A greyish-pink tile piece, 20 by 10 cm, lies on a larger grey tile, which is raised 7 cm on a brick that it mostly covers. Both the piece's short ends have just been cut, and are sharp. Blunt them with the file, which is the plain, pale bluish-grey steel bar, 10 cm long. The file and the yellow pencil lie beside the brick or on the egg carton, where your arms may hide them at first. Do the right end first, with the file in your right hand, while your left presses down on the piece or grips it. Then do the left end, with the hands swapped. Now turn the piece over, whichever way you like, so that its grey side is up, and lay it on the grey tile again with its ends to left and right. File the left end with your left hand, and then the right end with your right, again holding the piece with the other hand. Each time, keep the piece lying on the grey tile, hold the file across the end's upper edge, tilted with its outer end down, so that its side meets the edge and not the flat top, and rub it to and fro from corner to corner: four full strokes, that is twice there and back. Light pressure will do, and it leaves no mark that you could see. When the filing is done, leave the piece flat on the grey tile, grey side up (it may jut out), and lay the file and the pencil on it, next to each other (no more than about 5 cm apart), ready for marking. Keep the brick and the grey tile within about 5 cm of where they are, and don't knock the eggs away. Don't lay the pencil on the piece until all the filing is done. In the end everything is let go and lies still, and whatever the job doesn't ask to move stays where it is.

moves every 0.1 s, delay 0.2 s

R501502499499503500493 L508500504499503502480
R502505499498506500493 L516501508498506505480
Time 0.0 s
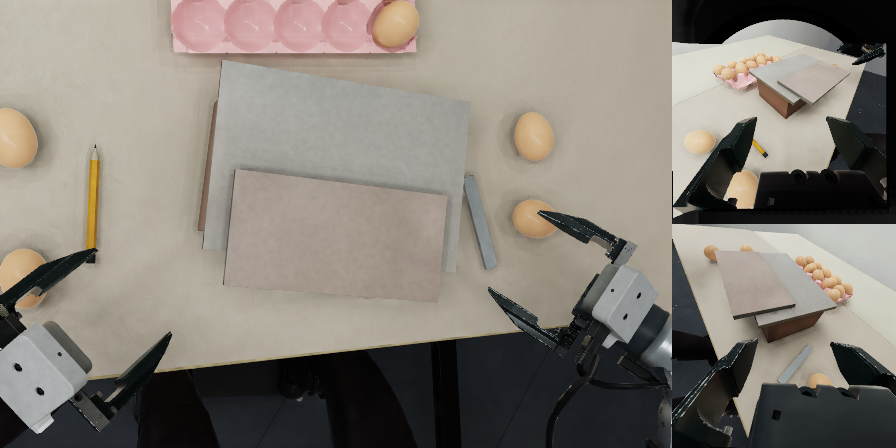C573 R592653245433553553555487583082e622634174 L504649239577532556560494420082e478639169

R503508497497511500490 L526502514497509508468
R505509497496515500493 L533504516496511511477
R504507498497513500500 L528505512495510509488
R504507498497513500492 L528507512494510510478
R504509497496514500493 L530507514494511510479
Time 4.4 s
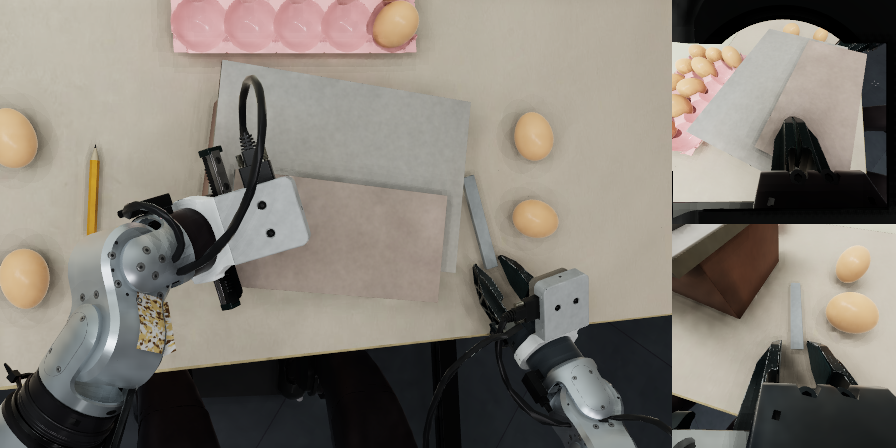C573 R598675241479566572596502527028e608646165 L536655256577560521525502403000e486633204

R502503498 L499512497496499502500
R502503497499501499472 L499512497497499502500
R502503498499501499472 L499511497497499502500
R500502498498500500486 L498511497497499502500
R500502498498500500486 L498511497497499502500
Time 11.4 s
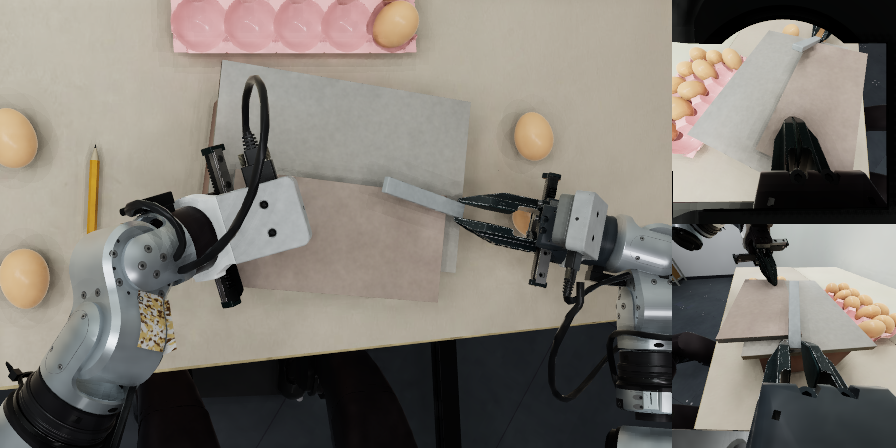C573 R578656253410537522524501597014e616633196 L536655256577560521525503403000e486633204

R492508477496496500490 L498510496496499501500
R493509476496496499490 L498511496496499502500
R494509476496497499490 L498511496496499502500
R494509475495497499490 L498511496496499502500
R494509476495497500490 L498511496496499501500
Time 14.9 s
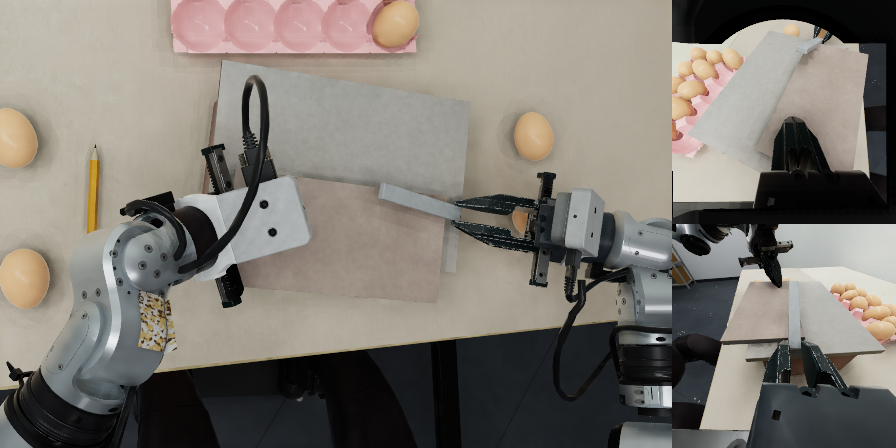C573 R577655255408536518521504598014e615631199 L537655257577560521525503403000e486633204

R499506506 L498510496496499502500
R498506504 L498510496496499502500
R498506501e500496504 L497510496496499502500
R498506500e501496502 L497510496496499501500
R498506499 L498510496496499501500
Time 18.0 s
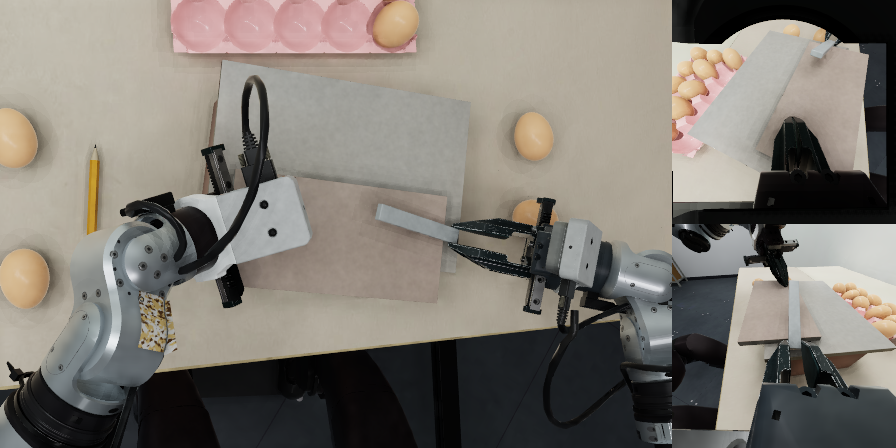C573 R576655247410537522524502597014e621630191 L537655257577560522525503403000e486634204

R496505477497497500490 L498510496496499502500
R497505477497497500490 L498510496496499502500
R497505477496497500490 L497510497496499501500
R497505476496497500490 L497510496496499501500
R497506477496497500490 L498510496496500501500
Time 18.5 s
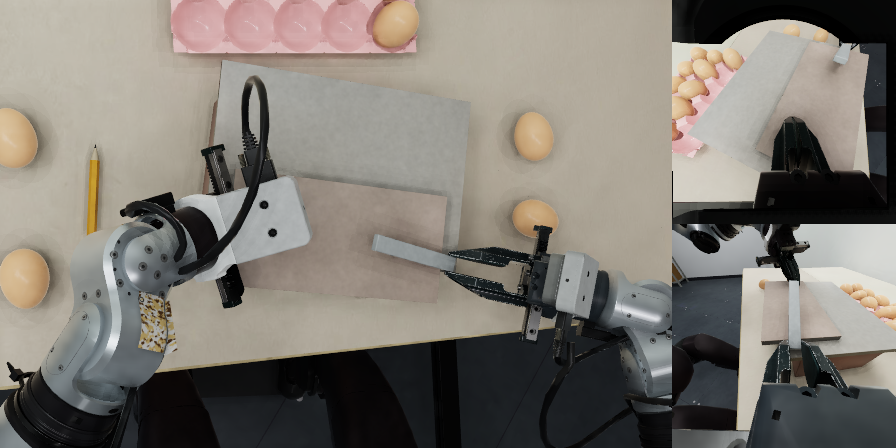C573 R575655241409536522524502597014e623629185 L537655257577560522525503403000e486634204

R497505477497497500490 L498509496496500502500
R498505479496497499490 L498509496496499502500
R498506480496497499490 L498510497496499502500
R499503484496497500490 L497510496496499502500
R500500487496497500490 L497510496496499502500
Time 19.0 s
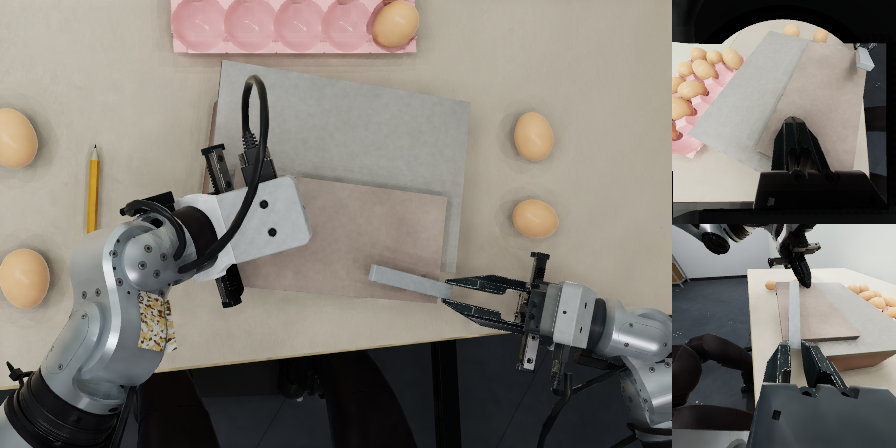C573 R574655235409536522524502597013e625628180 L537655257577560521525503403000e486633204

R500496489496497499490 L497504496496499501514
R500492493497498499490 L495499497496499502512
R493490506498497495490 L495491495496502502516
R486488518500497491490 L495483495497505501509
R481492526499496486490 L499482497499509500511
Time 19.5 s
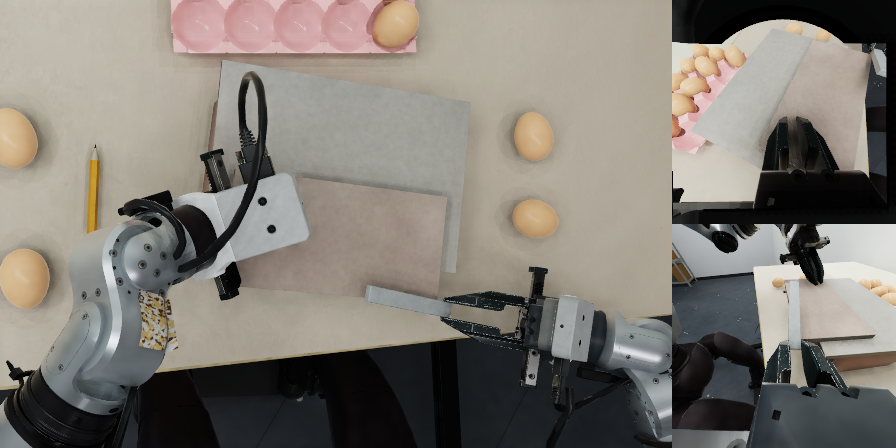C573 R573654233410540517521505598013e626626182 L535655256575563520526500404014e486632205

R482500525497496483490 L503484498501512499507
R485503522497497485490 L503491498501512500500
R490506518497498487490 L502493499502512500508
R493505515497499489490 L502493500502511500508
R494503514498499491490 L502494500502510500500
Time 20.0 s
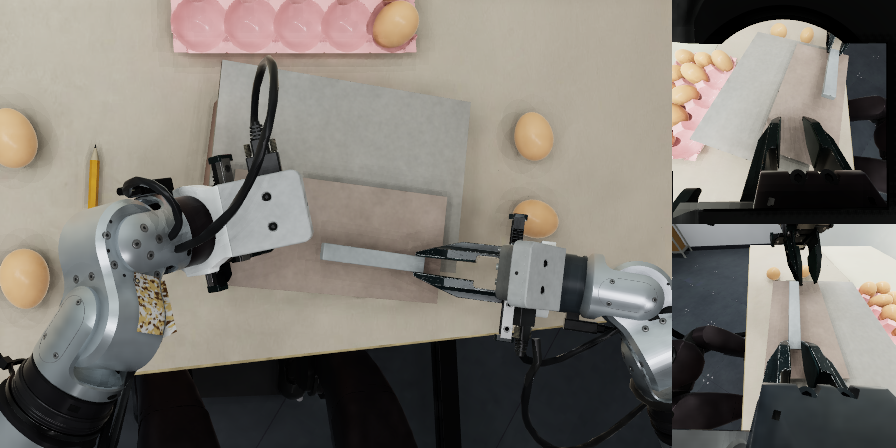C573 R565651244419557511514501599013e622623196 L535651255577564508512498401028e486629208

R496503512499499493490 L503494500502508500500
R497501510499499494490 L503494500502507500500
R498499508500499496490 L503494500502506499500
R499501506 L503493499502509500506
R500504505501499498490 L504492499502513500506e504487509
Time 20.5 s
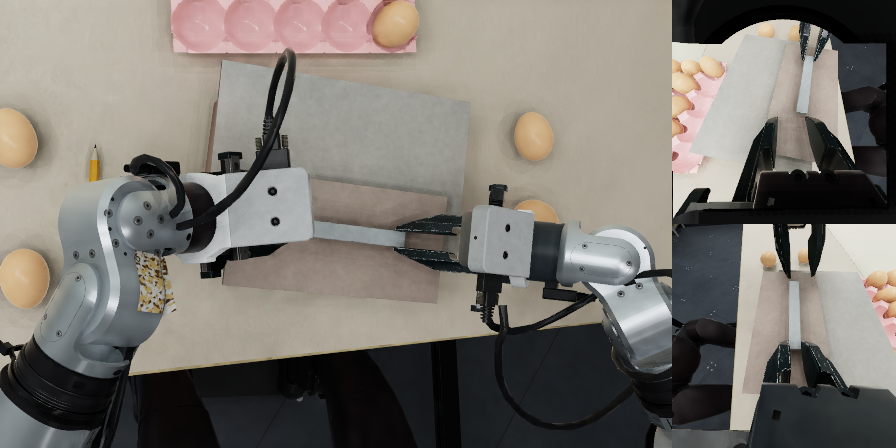C573 R561652249425565508512502599013e617622203 L536650255577564500502497400032e488626210

R499503505 L504492499502513500500e504486510
R500502504 L504494498501512499500
R500501503 L503495498501510499500
R501500502 L503494499501507499500
R501499502 L502494500502504499500
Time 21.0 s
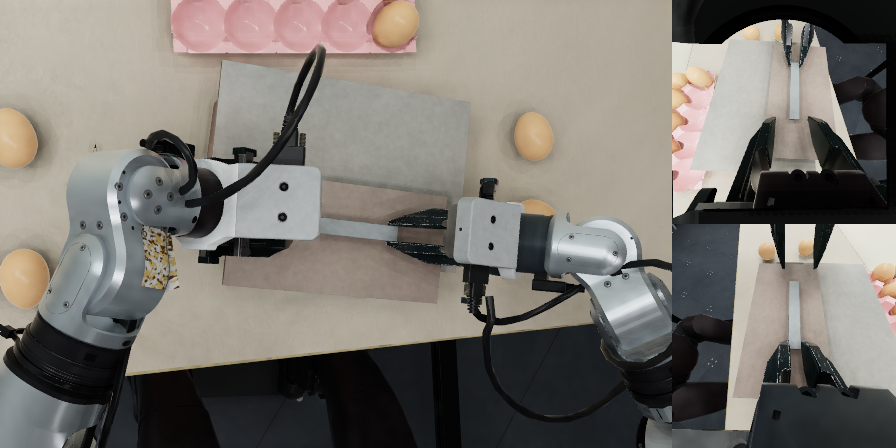C573 R561655249426567507511502599013e616622205 L537650254575565488486497401038e490624213

R501499501500500500514 L501494501
R501499501500501500512 L502494501502502499500
R501499501500500500510 L502494501
R501499502 L502494501
R502499502 L502495501
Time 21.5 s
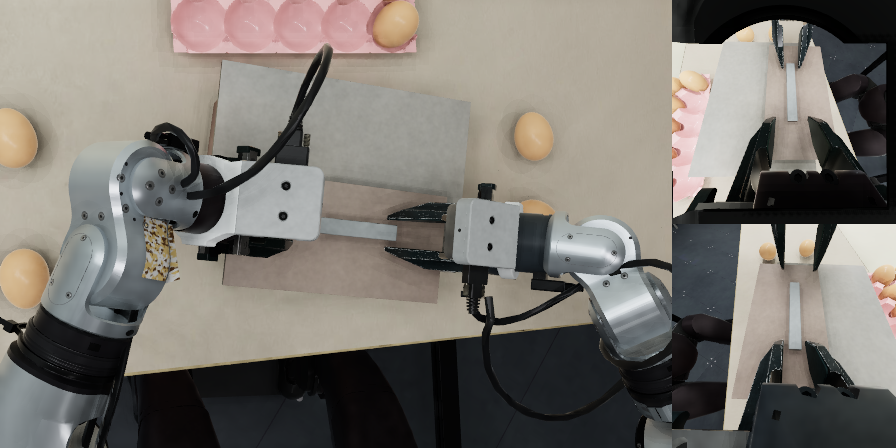C573 R561655249426567507511502599024e616622205 L537649254574565486484497401038e490623213

R501499502 L501496500
L501497500
hold
hold
hold
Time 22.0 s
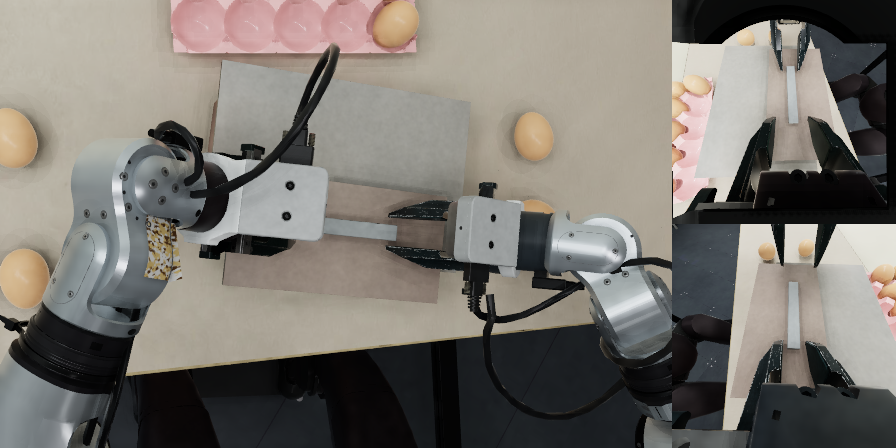C573 R561655250426567507511502599025e616622205 L537648254574565486483498401038e491623214

hold
hold
R501499499 L501507499500499499490
R503498499 L503514497500498499490
R506496499 L503518497501498500494
R508494498 L503516498
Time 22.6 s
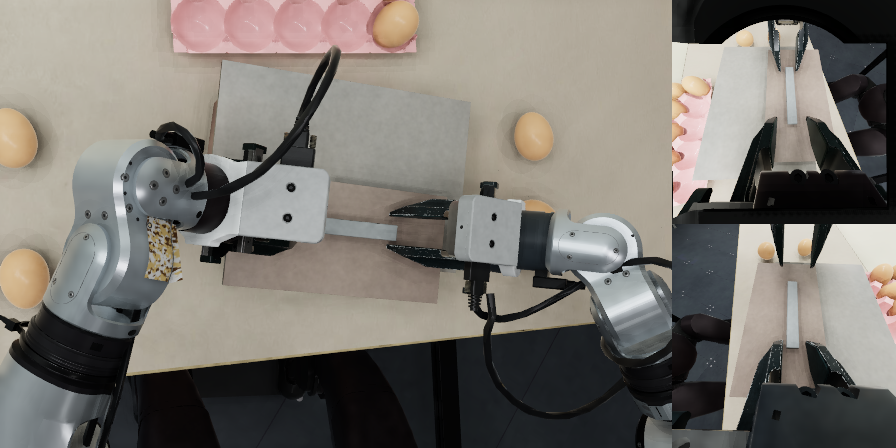C573 R562655250426567508512502599025e616622205 L538651253575565486483498401029e491624213

R507495498 L502512499
R504496497 L501511500
R501498498499503502494 L500508500e498496500
R500498499500506502494 L500506500e498494501
R500499500500511502490 L500504499
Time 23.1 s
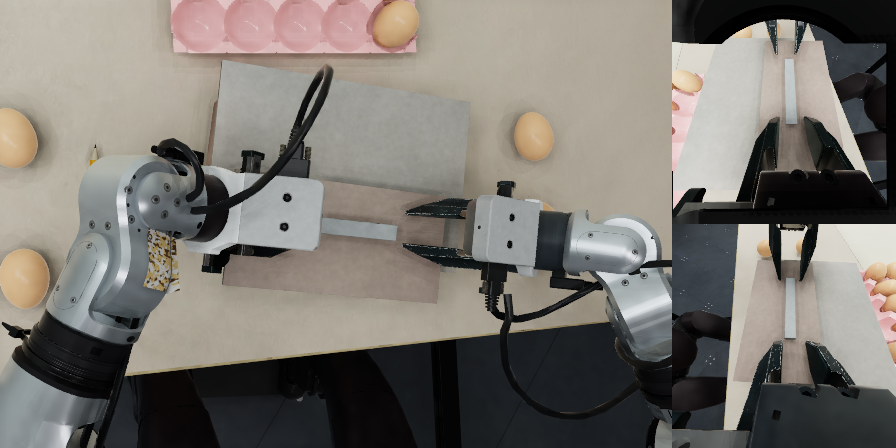C573 R565653250427568508512501599023e618621203 L539655253575565488484500401028e490626212

R500498500500514502493 L500504499
R500498500500516503491 L499503500499499500472
R500498501500517503494 L498503500499499500472
R500498501500517503489 L496499501499499500486
R500498501500517502492 L494495501499500500487
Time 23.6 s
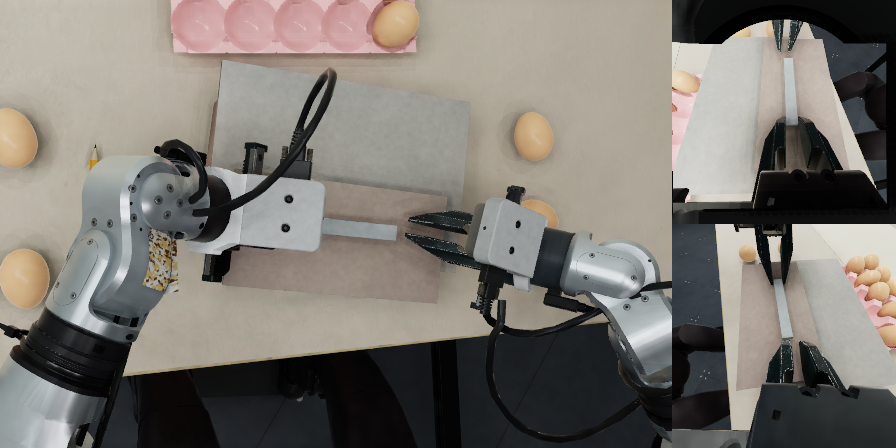C573 R565653251429566525533501594007e620623200 L539655253575564487484499401014e489624212

R499501500500514502500 L486493494499499496487
R499503499499511502500 L480491488499497491487e479496483
R499507499499506501500 L478492481499497485490e475500475
R499509499 L482493481499498483490
R499510498 L487495482499499483490
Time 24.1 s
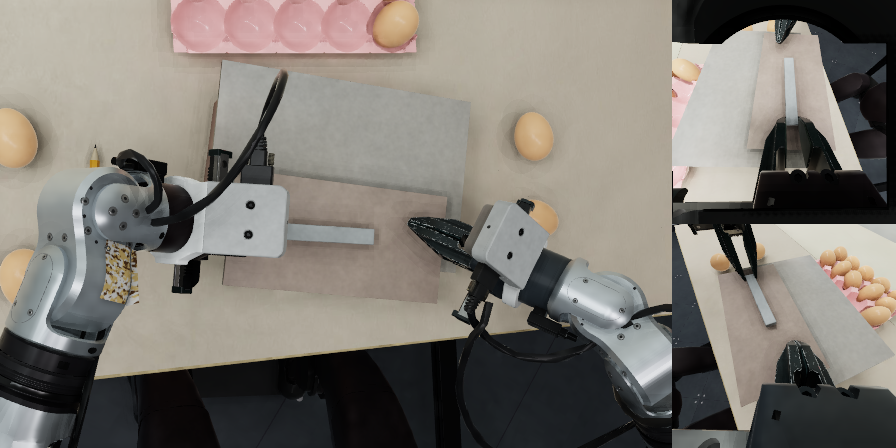C573 R566654252434565539551501586000e620626197 L530654250580559489489497401014e484624208

R500509498 L491493490501499489490
R500507498 L492494492501499491490
R501508498 L492494493501499492490
R501509497 L491495492500499492490
R501509497 L492495495500498493490
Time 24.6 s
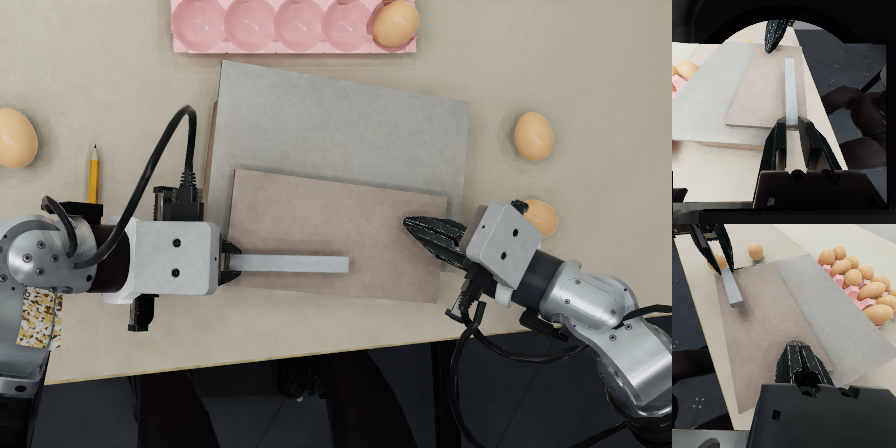C573 R565655252434564539551500586000e620627197 L526655244589545490491496401013e479626200

R501510496 L492496495500498494490
R502510496 L493496496501499494490
R502511496 L493496496501499495490
R502511495497501499500 L494497497501499495490e496495497
R502511495497501499500 L495499497500499496490e497495497
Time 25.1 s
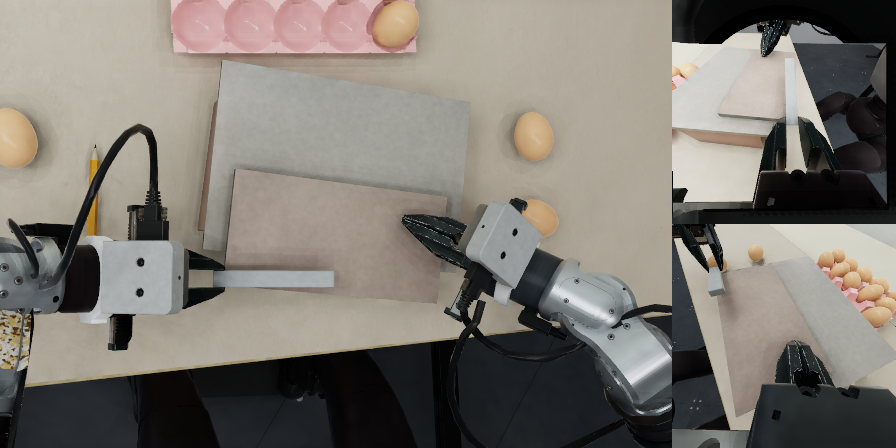C573 R565655253433563540551499586000e619627197 L523654241592538492493496400013e477627197

R502511495497501499500 L497501498
R502511495496501499500
R502510495496501499500
R502511495496501499500
R502511495496501499500
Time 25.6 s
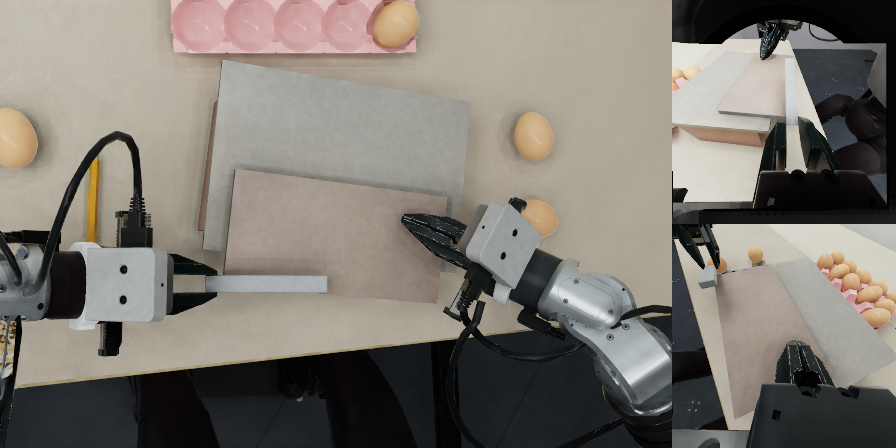C573 R565655253433562541551499586000e619627197 L522654240593535492493496400013e476626196

R502510495496501499500
R503510495496501499500
R502511495496501499500
R502511495496501499500
R502510495496501498500
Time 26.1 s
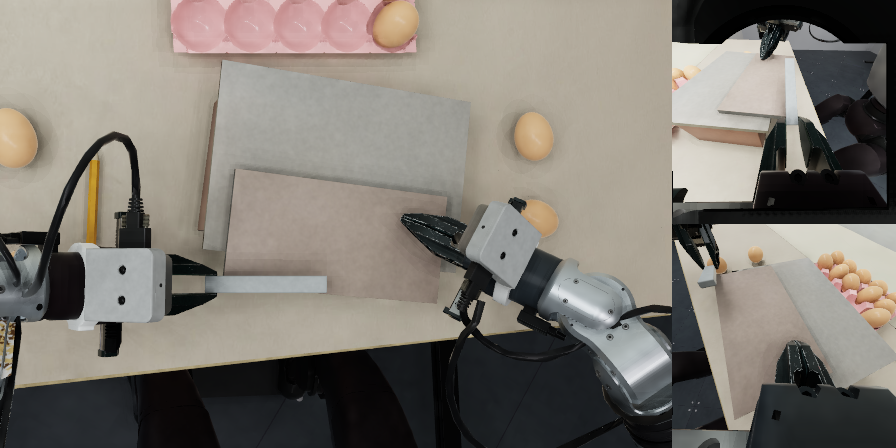C573 R565655253433562541551499586000e619627197 L522654240594534492493496400013e476626196

R502510495496500498500
R502510495496500498500
R502510495496501498500
R502509495496501498500
R502510495496500498500 L501503499
R502510495496500499500 L502507499501499500490
R502510495496500499500 L501508501
R502509495497501499500 L501508502
R502510495496501498500 L500507505500500501490
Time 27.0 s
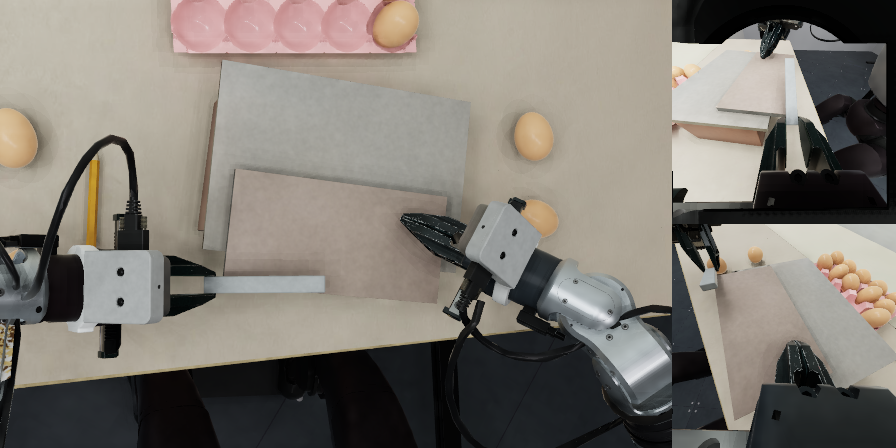C573 R565655253432562541551499586000e619627197 L522656240594534493494497400013e477626196

R502510495496501498500 L501506507499499502490
R503510495496500498500 L501505510498497502490
R502510495496500498500 L502505512497496502490
R502510495496500498500 L502505514497496501490
R503510495496501498500 L502505514497496501490
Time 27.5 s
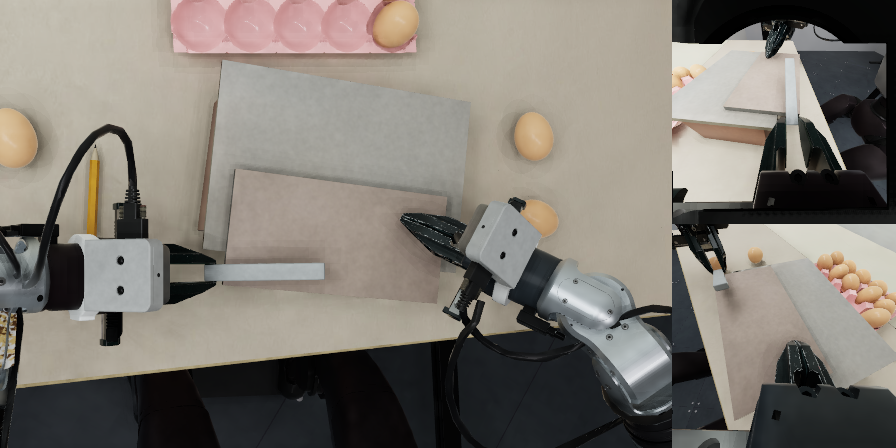C573 R565655253433562541551499586000e619627197 L522656244594534496496497400013e478628198

R503509495496501498500 L502505514497496502490
R502510495496501499500 L502506513497496502490
R502510495496500499500 L502505514497496502490
R503510495496500498500 L502505514497495502490
R502510495496500498500 L503505514497495502490
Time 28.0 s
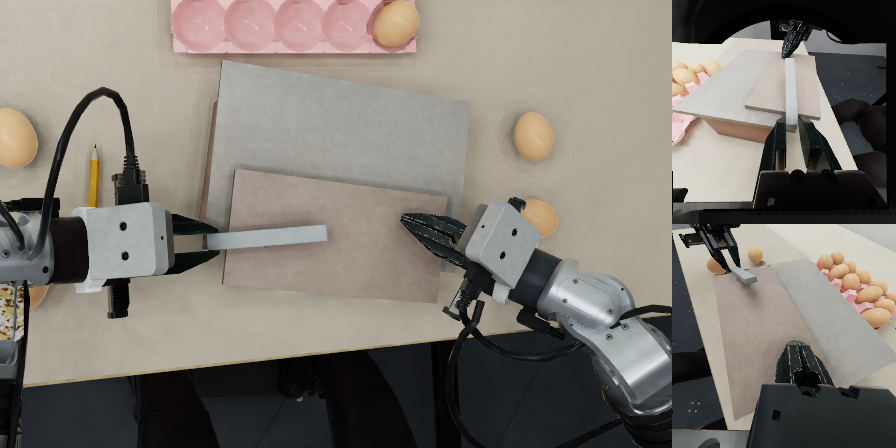C573 R565655253433562541551499586000e619627197 L522656250594534501503495400014e481628202

R503510495497501498500 L503505513497496502490
R503510495497501498500 L503505514497496501490
R502510495496501498500 L503505513497496501490
R503510495496500498500 L503505514497496502490e509496512
R503510494496500498500 L503505513497496502490e509495512
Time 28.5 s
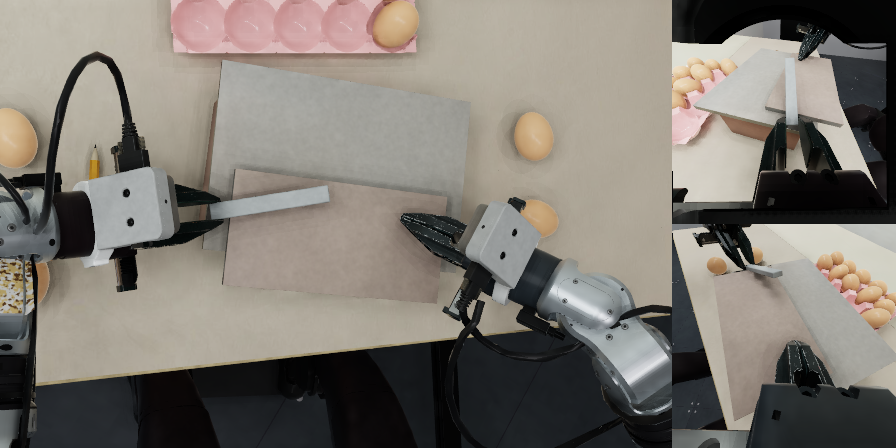C573 R565655253433562541551499586000e619627196 L523656256594534507510492401014e484628206

R502510494496500498500 L503505513497496501490
R503510495496501498500 L504505513497497501490
R503510495496501498500 L503505512497497502490
R503510495496500498500 L503505509497498502490
R503510494496500498500 L502508496498500502490
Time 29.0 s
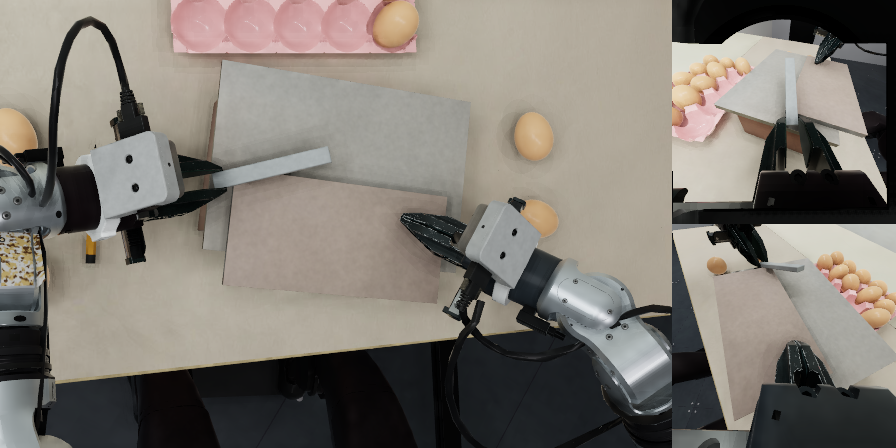C573 R565655253433562541551499586000e619627197 L524656263593534512516490402014e487627209

R503510495496501498500 L502510486
R503510495496501498500 L504509479499504502490
R503510495496501498500 L504509477498507502490
R503510495496500498500 L506508477498508501490
R503510494496500498500 L505508477498509501490
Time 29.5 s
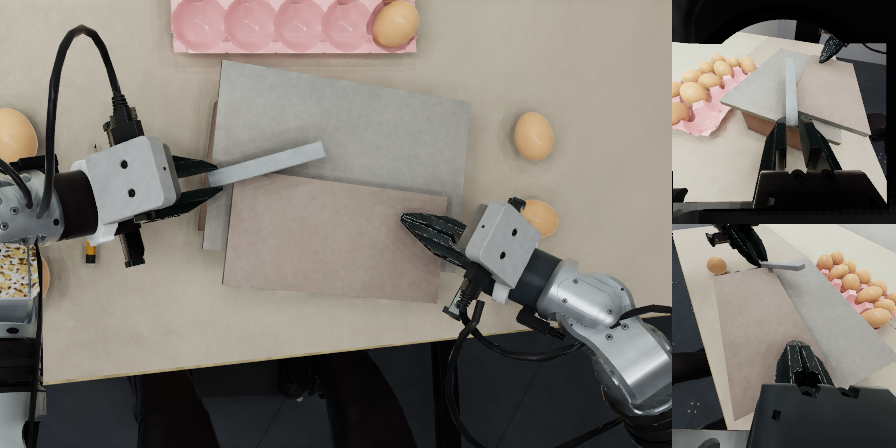C573 R565655253433562541551499586000e619627197 L522657261593535515519493402014e485627207

R503510494496500498500 L505509476498509501490
R503510495496501498500 L504509476498509501490
R503510495496501498500 L504509475498508501490
R503510495496501498500 L503509475498508501490
R502510494496500498500 L504509475497509501490
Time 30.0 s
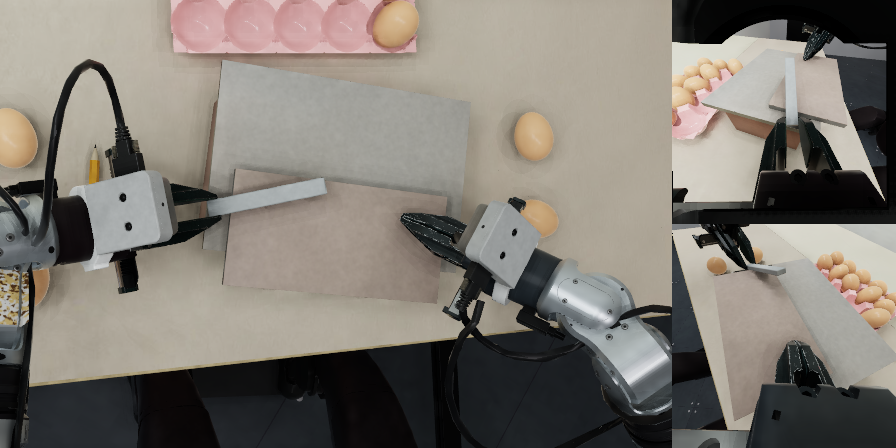C573 R565655253433562541551499586000e619627197 L522656255594534510512496401014e481627203

R502510494496500498500 L503509476497509502490
R503510495496500498500 L503509475497509502490
R503510495496500498500 L502509475498508502490
R503510495496501498500 L502509475498508501490
R503510495496501498500 L502509475498508501490
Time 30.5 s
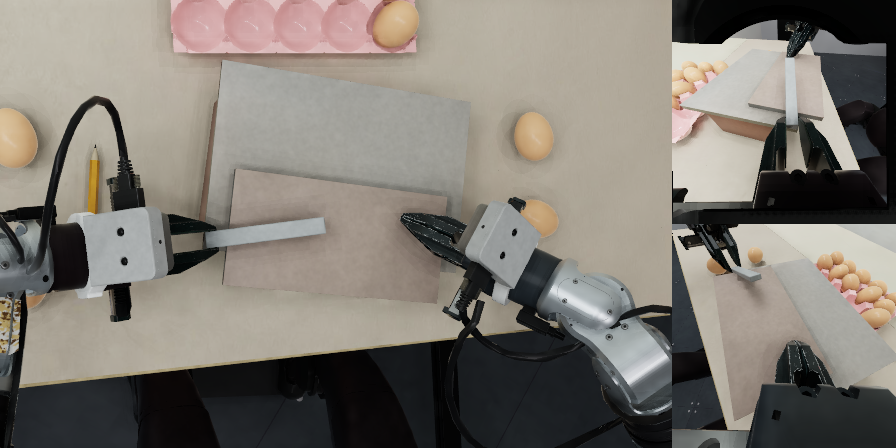C573 R565655253433562541551499586000e619627197 L522656248594534504506498400014e478626199

R503510495496501498500 L502509475497509501490
R503510494496500498500 L502509474497509502490
R503510494496500498500 L502509477497508502490
R502509495496500499500 L502509478497507502490
R503508496497501499500 L502507493496505502490
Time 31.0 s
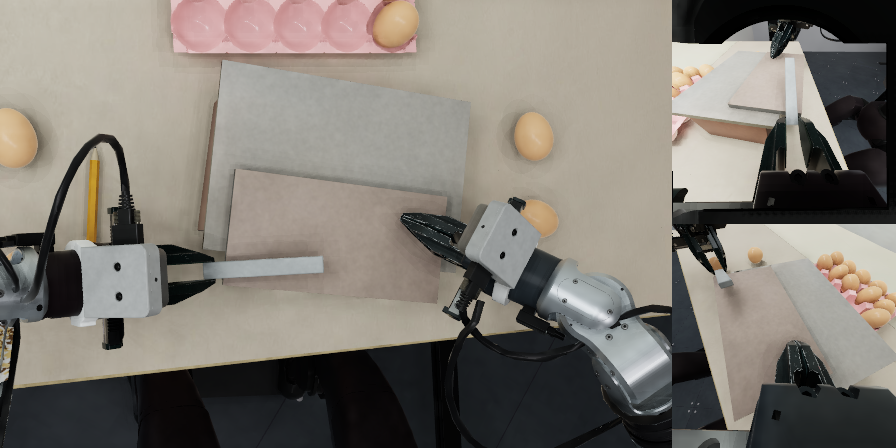C573 R565655253433562541551499586000e619627197 L521656242594533499499500400014e477625197

R503508496497501499500 L502504506496503502490
R503508496497501499500 L502505514496500502490
R503508496496501498500 L501505515496497501490
R503508495496500498500 L501506513496496502490
R502508495496500498500 L501506513496495502490
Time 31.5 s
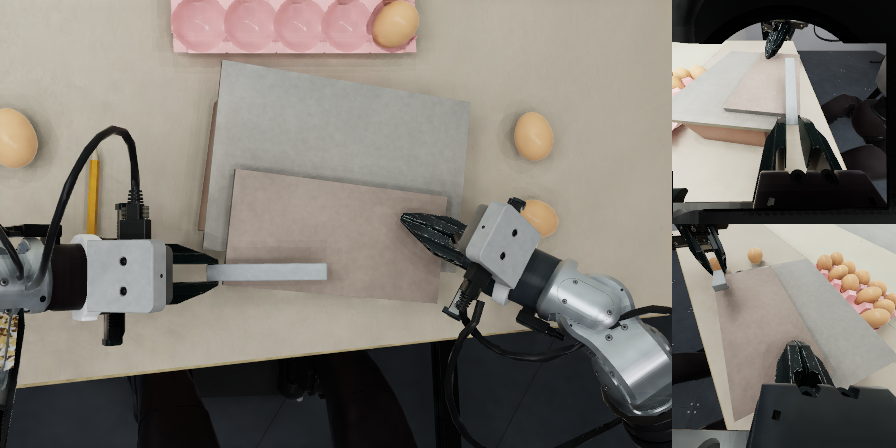C573 R565655253433561541551499586000e619628196 L522656244594533495496498400014e478626199

R503508496497501499500 L502505513497495502490
R503508496497501499500 L502505514497495501490
R503508496497500499500 L502505514497496501490
R503508496496500498500 L502505514497496502490
R503508496497500498500 L502505514497496502490
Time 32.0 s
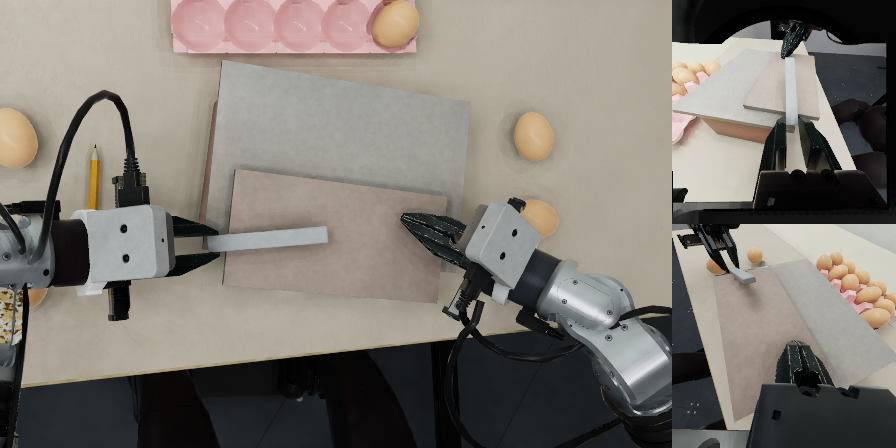C573 R565655253433561541552499586000e619628196 L522656250594533501503495400014e480627202

R502508495497500498500 L502505513497496502490
R502508495497500499500 L502505514497496502490
R503508496497501499500 L502505513497496502490
R503508496497501498500 L503505514497496502490
R503508496496501498500 L503505512497497502490
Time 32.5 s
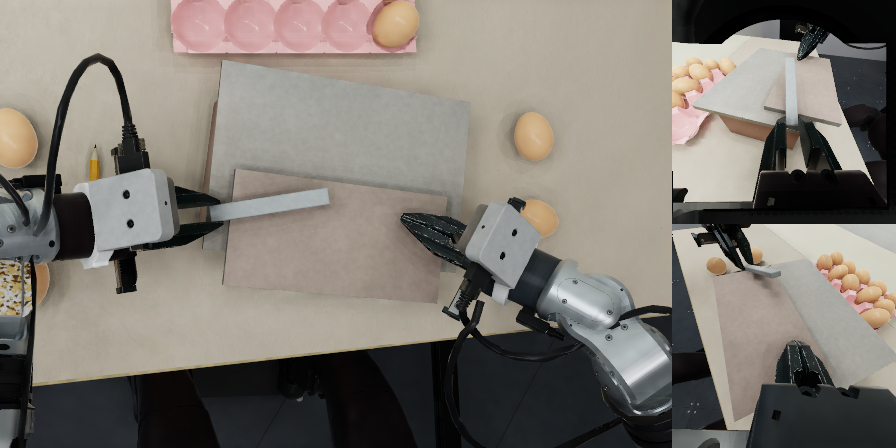C573 R565655253433561541551499586000e619628196 L523656256594534506509492401014e484627206

R503508495496500498500 L502505508498498502490
R503508496496500499500 L502505506498498502490
R503508496497500499500 L502505507498498502490
R502508496497500499500 L503505508498498502490
R502508496497500498500 L503505506
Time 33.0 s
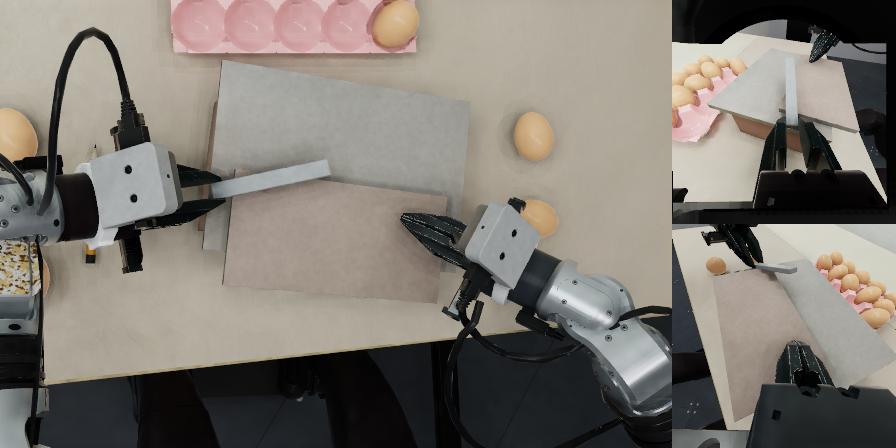C573 R565655253433561541551499586000e619628196 L523656260593535510514491401014e486627209

R503508496497500498500 L504505504498499501490
R503508495497500498500 L505505505
R502508496497500498500 L504504503
R503508496496501498500 L504505501e501496503
R503508496496501498500 L504505499
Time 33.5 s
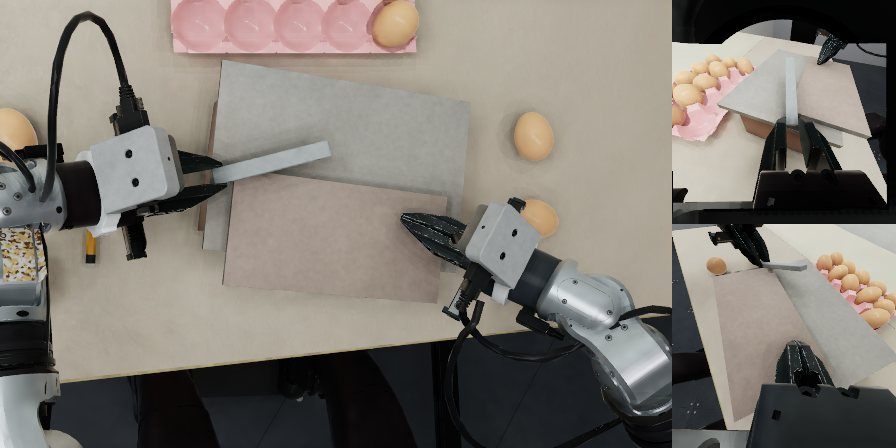C573 R565655253433561541551499586000e619628196 L524656263593534513517490402014e489627211

R503508496497501499500 L503505499
R503508496497500499500 L503505498
R503508495497500499500 L503505498
R503508496496500498500 L503505498
R502508496496500498500 L503504498
